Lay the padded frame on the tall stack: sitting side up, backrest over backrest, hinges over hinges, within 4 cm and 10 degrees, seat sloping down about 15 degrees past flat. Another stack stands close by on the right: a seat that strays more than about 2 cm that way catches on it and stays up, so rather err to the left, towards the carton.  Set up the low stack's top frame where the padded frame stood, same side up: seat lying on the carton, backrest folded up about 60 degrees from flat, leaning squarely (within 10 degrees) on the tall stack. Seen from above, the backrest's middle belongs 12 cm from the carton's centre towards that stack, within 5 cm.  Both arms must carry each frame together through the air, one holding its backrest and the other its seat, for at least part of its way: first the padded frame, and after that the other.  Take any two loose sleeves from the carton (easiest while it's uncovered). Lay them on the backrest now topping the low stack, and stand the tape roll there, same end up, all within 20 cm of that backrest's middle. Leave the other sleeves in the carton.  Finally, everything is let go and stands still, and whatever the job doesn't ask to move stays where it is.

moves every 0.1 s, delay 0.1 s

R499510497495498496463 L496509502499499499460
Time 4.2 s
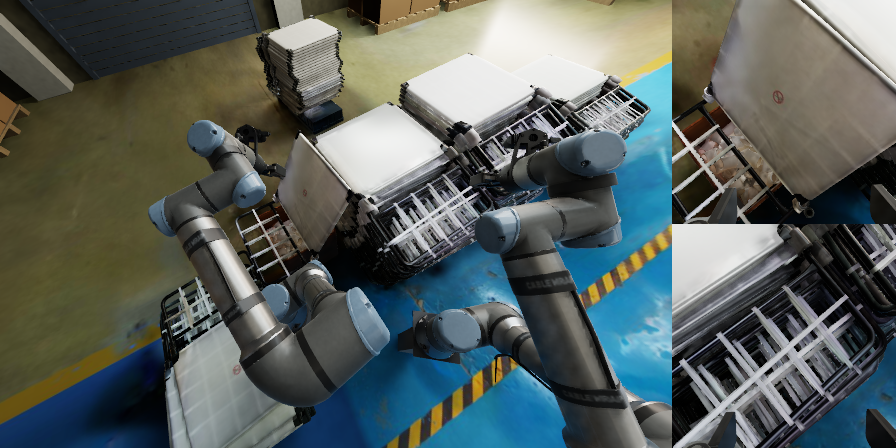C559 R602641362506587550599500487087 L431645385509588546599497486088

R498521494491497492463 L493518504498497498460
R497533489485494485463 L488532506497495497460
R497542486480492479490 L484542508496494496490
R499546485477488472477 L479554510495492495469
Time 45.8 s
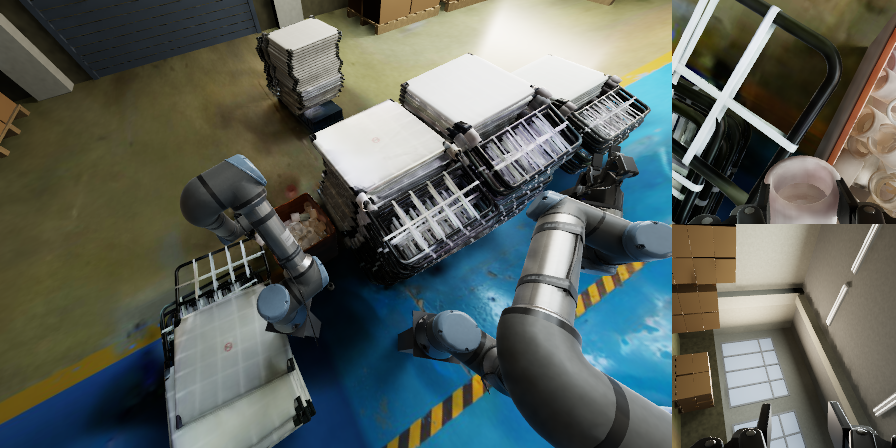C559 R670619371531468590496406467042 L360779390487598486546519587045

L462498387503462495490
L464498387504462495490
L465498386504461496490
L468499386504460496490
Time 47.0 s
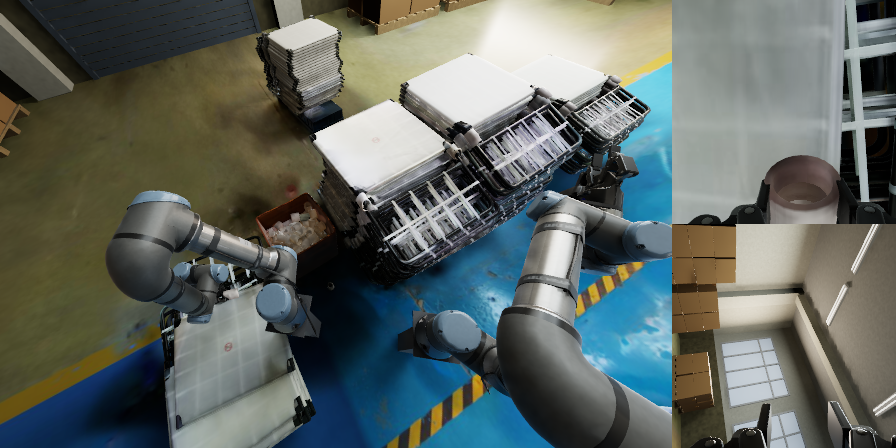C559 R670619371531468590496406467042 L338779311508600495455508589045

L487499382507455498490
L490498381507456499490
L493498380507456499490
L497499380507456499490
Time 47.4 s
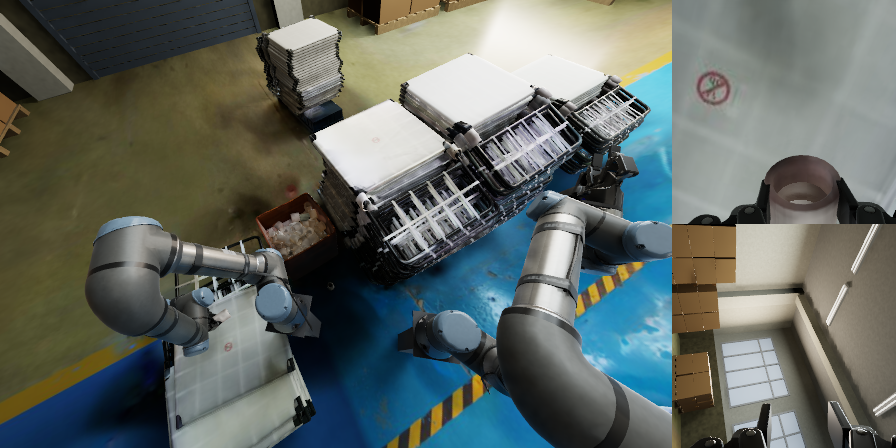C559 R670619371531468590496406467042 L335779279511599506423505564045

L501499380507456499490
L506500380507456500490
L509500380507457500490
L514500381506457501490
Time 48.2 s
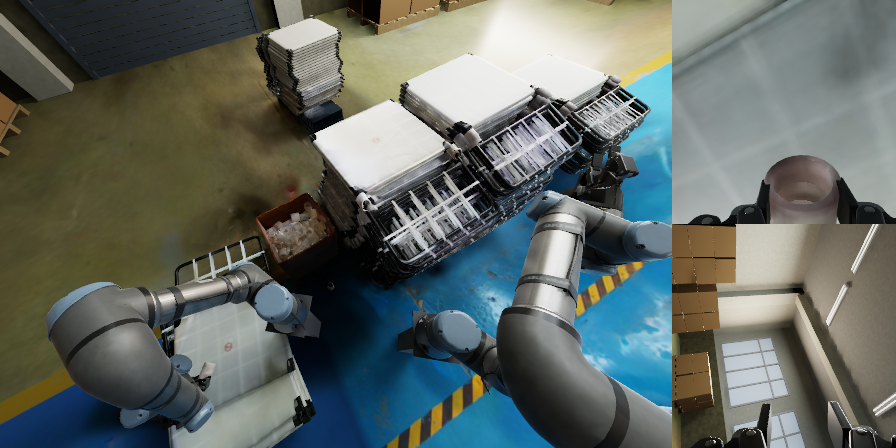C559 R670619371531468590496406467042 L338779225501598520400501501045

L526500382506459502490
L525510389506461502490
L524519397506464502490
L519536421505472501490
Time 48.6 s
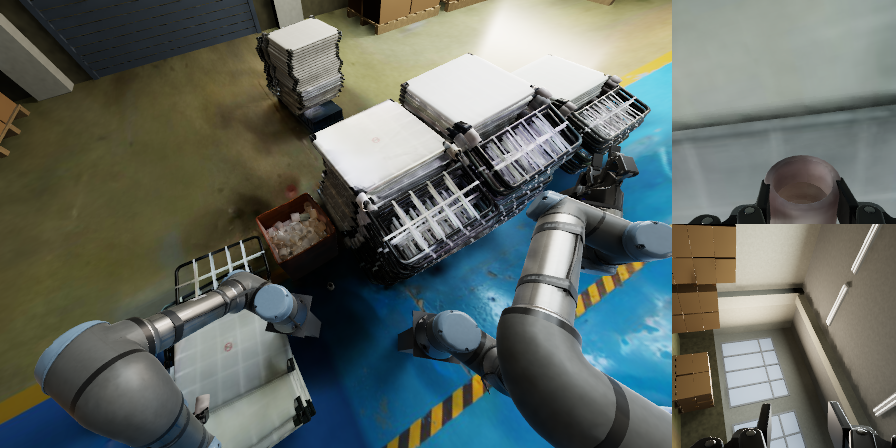C559 R670619371531468590496406467042 L344780197492597524405500468045

L514550444503480501490
L509555466502488500490
L505556481501494500490
L502547491500497500490
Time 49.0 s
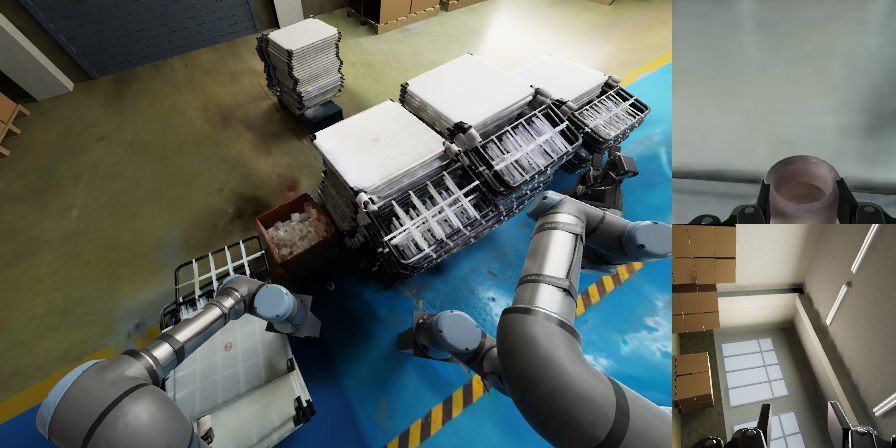C559 R670619371531468590496406467042 L348792181486596525414501450045

L501539496
L500526498
L500516499
L500508499
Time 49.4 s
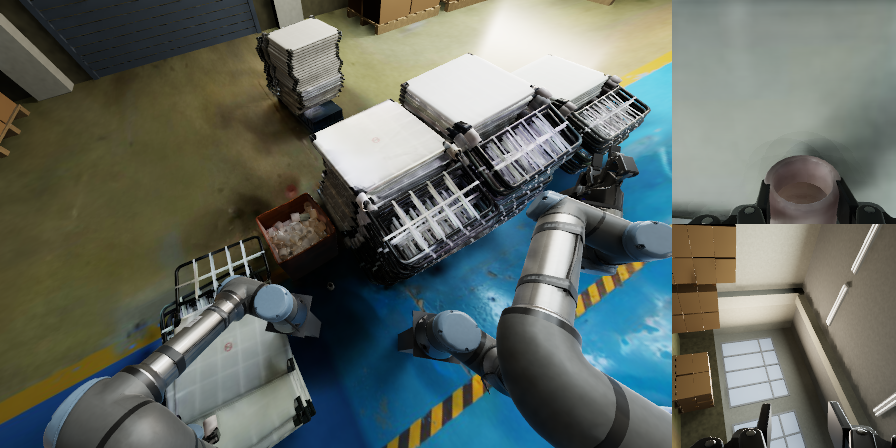C559 R670619371531468590496406467042 L348800181486596525414501449045

L500504499
hold
hold
hold
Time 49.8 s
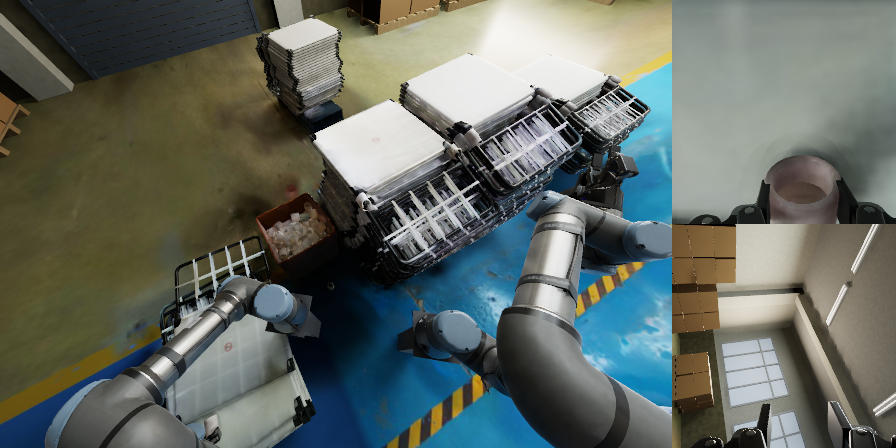C559 R670619371531468590496406467042 L349801180486596525414500449045

hold
L500500500500500500519
L500500500500500500519
L500500500500500500519
L500500500500500500519
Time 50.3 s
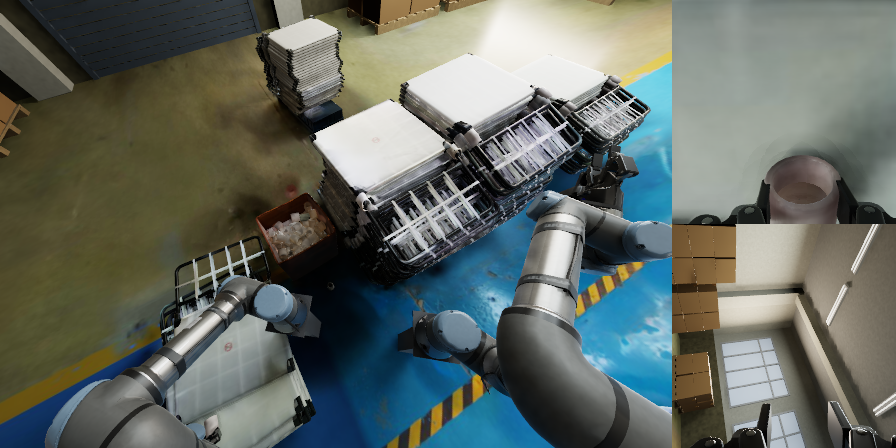C559 R670619371531468590496406467042 L349801180486596525414500449045

L500500500500500500518
hold
hold
hold
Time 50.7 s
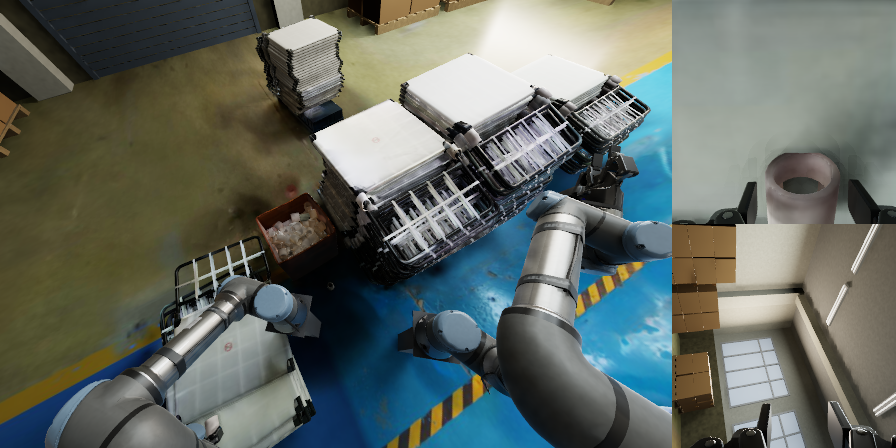C559 R670619371531468590496406467042 L349801180486596525414500449064

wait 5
L500490500
L500481500
L500465500
L500452501
L497442514500503500500
L494435527500505499500
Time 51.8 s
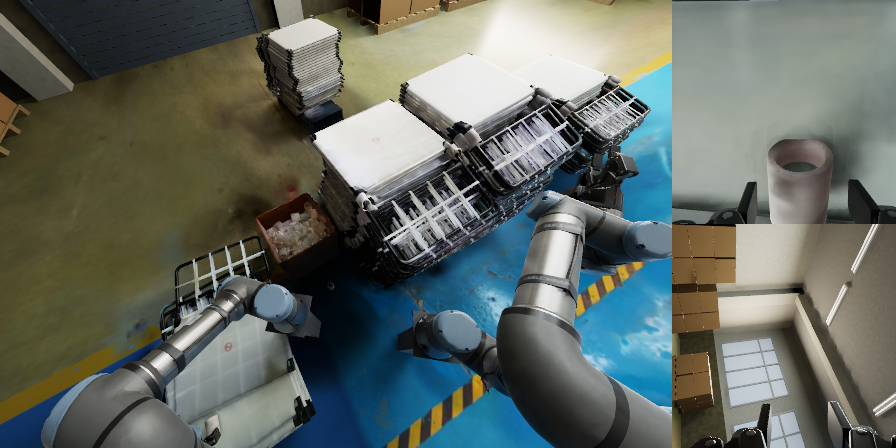C559 R670619371531468590496406467042 L348795180486596525414500449064

L488447555499511498500
L483459578498515497500
L480475597497519496500
L478486609497522496500
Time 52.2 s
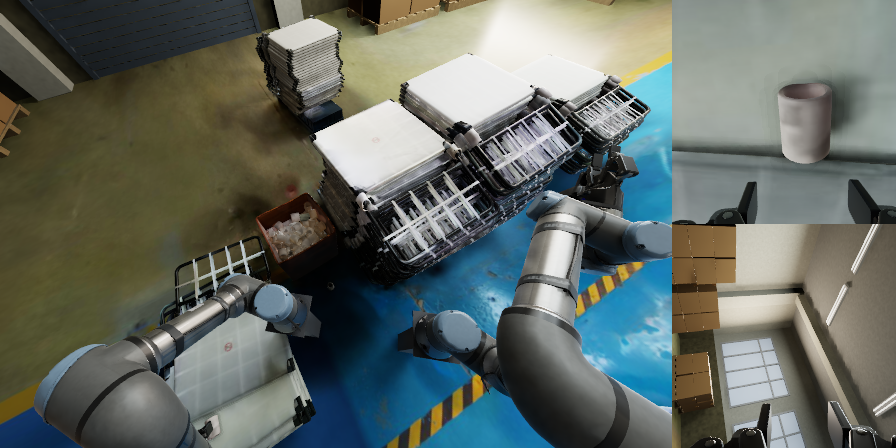C559 R670619371531468590496406467042 L345781194490596525410502457064

L477493614497523496500
L477496618497524495500
L479498619496524495500
L481498620496524495500
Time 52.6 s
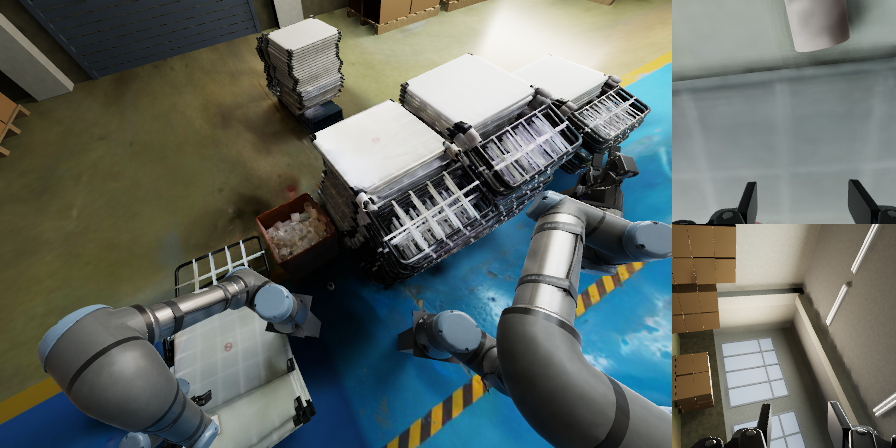C559 R670619371531468590496406467042 L339779221498597524403504475064

L486498621496524496500
L490499622496524496500
L495499622496525497500
L500499622495525497500
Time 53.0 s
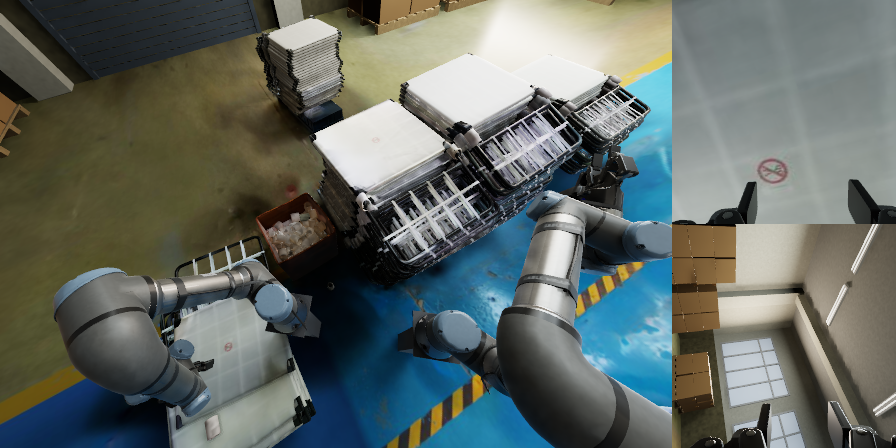C559 R670619371531468590496406467042 L334779251506598521400507494064

L505499622495525497500
L510499621495525497500
L516499621495525498500
L520499620494525498500
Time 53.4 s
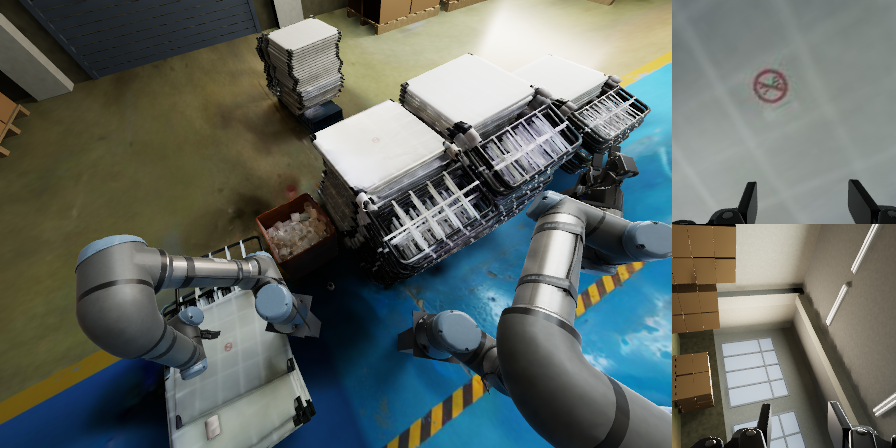C559 R670619371531468590496406467042 L335779280512598515402510515064

L525499619494524499500
L529499618494524499500
L533499617494524499500
L537499617494524499500
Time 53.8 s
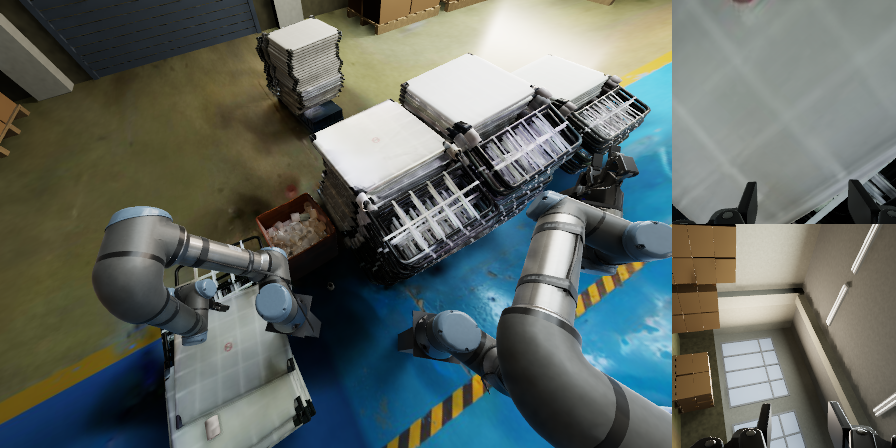C559 R670619371531468590496406467042 L340779309516598507407513534064

L540499616494524500500
L542499615495523500500
L544500614495522500500
L547500613495522500500
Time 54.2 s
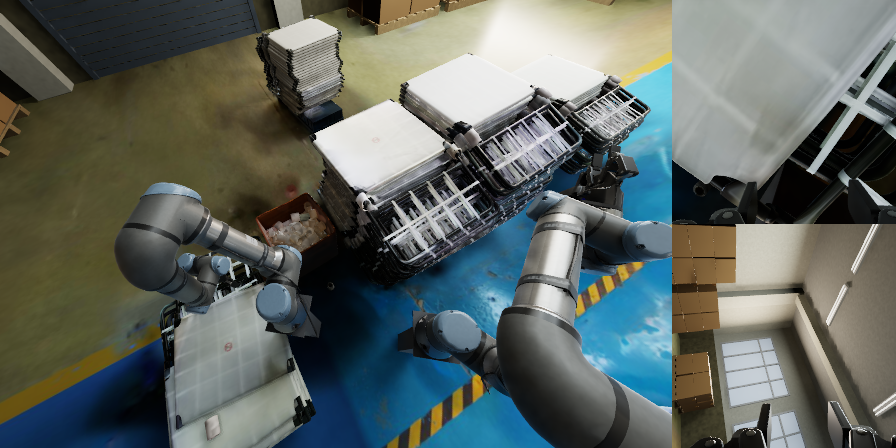C559 R670619371531468590496406467042 L347779333517599501414514549064

L549500612495521500500
L551500612495521501500
L553500611495520501500
L555500610495520501500
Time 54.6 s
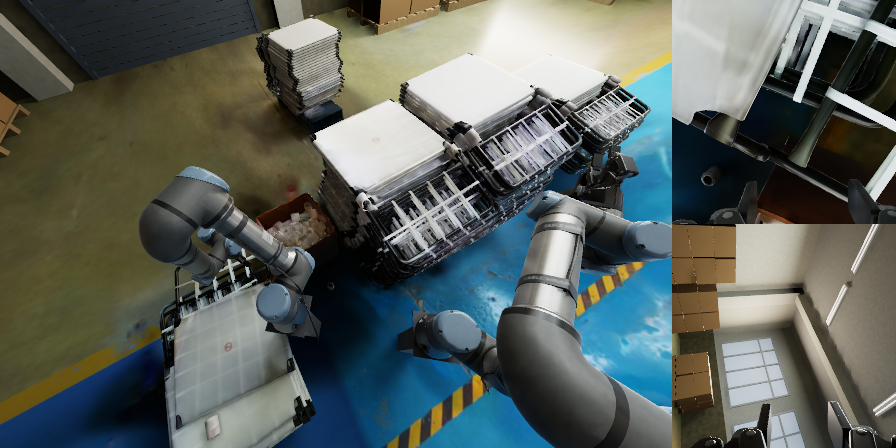C559 R670619371531468590496406467042 L359779364516598493425517564064

L557500609496519501500
L559500608496519502500
L561500607496518502500
L562500607496518502500
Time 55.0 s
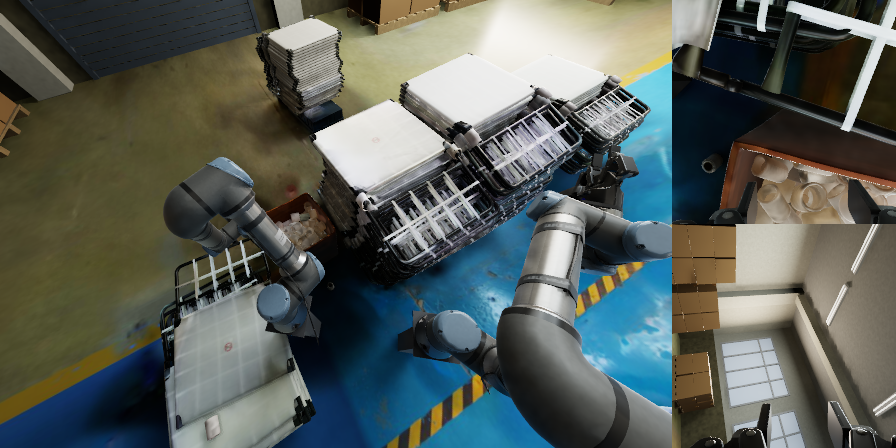C559 R670619371531468590496406467042 L370779387514598488435518574064

L563500606496517502500
L564500605497517502500
L565500605497517503500
L565500605497517503500
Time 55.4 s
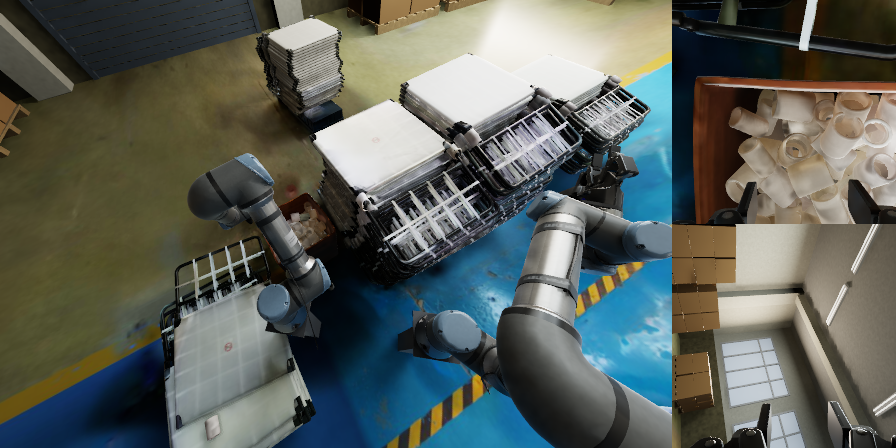C559 R670619371531468590496406467042 L386779417509598483447520583064

L565500605497517503500
L565500605496517503500
L563511602496516502500
L561523599497516502500
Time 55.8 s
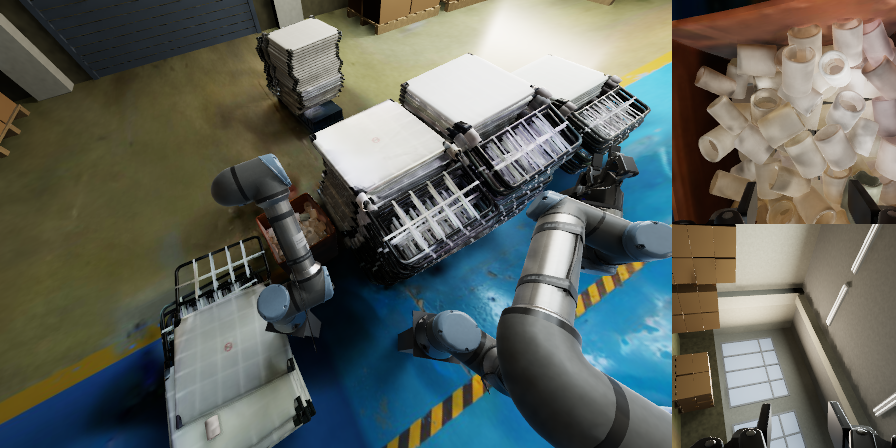C559 R670619371531468590496406467042 L401779442504598479459521589064

L551548580497513502500
L541569563498511502500
L527582540499507501500
L517588523499504501500
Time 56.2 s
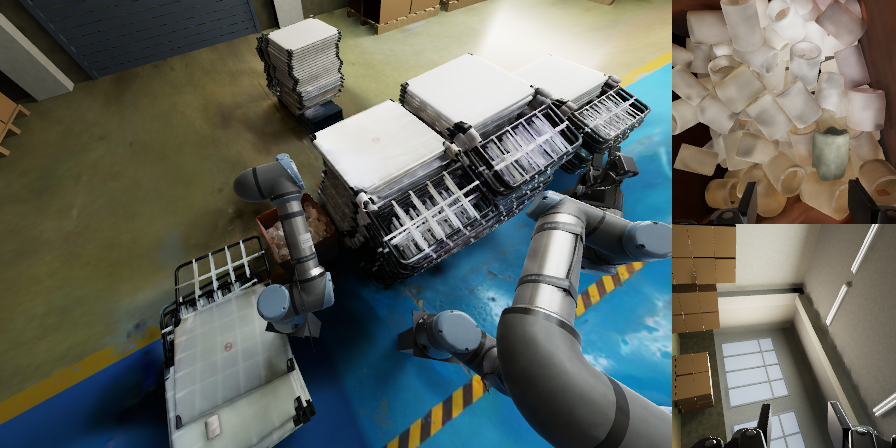C559 R670619371531468590496406467042 L412791461501597477468522592064

L509582512
L505575505
L503561502
L501550501
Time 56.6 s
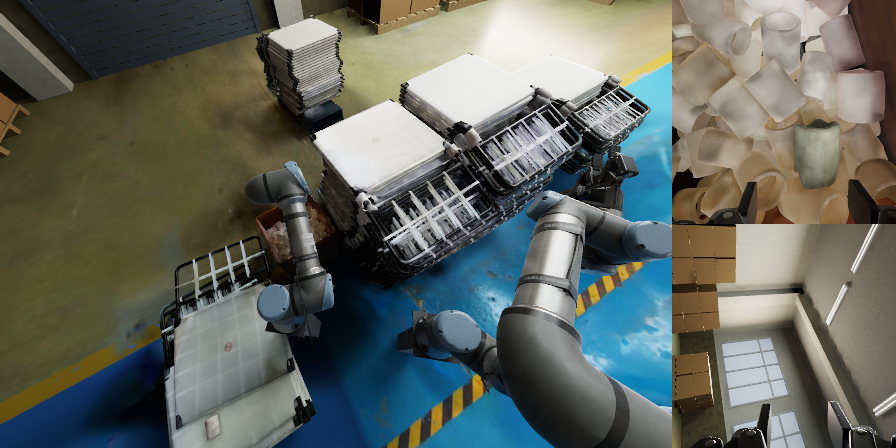C559 R670619371531468590496406467042 L414810464500597476470523593064

L501534500
L501522500
L501512500
L500506500
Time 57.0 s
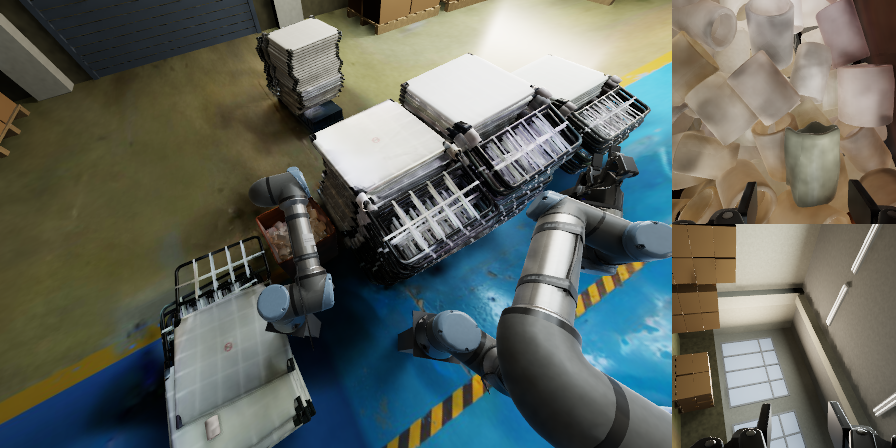C559 R670619371531468590496406467042 L414818465500597476470523593064

L500503500
hold
hold
hold
